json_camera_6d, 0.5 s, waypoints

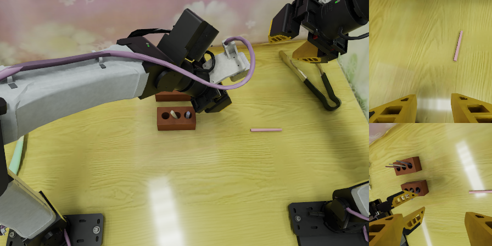R 195 -148 497, -44 17 88, 86 36 36, 59. L 83 -66 579, 63 14 76, 32 84 -43, 32. Camera 634, 2 -43 -90
{"right": {"position": [0.195, -0.148, 0.497], "rotation": [0.259, -0.916, 0.305, 0.858, 0.364, 0.362], "gripper": 0.059}, "left": {"position": [0.083, -0.066, 0.579], "rotation": [0.703, -0.518, -0.488, 0.324, 0.844, -0.428], "gripper": 0.032}}

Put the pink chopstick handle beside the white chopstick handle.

{"right": {"position": [0.300, -0.126, 0.474], "rotation": [0.012, -0.999, 0.036, 0.989, 0.017, 0.150], "gripper": 0.060}, "left": {"position": [0.174, -0.009, 0.642], "rotation": [0.704, -0.314, -0.637, 0.042, 0.914, -0.404], "gripper": 0.032}}
